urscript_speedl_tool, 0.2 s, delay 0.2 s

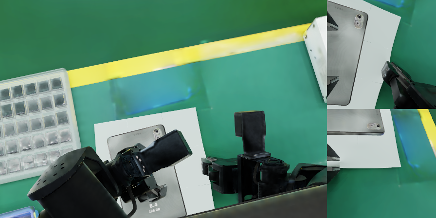R 95 878 103, -41 86 30, 91 37 16, 9. L -24 836 85, 33 93 17, 44 0 -90, 70. Camera 907, 0 97 25, 100 0 0

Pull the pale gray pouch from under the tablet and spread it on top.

speedl(in_tool([0.005, 0.023, -0.009, 0.38, 0.01, 0.15]), a=5) # right
rq_move(255) # right
speedl(in_tool([0.086, 0.016, 0.078, -0.09, -0.14, 0.24]), a=5) # left
rq_move(88) # left
